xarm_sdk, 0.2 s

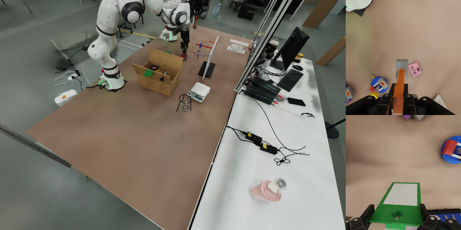R 410 15 204, 17 3 -98, -8 100 2, 78. L 328 416 336, 6 -8 -100, 82 57 1, 15. Camera 847 -1159 868, -23 55 -81, 88 47 7
right.set_servo_cartesian([409.9, 14.6, 203.8, 178.9, 10.0, -175.8])
right.set_gripper_position(756)
left.set_servo_cartesian([327.9, 416.1, 335.6, 179.7, 5.5, 124.5])
left.set_gripper_position(143)

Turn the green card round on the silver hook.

right.set_servo_cartesian([399.4, 1.9, 207.1, 175.1, 7.7, -194.1])
right.set_gripper_position(367)
left.set_servo_cartesian([327.9, 416.1, 335.7, 179.7, 5.5, 124.5])
left.set_gripper_position(0)
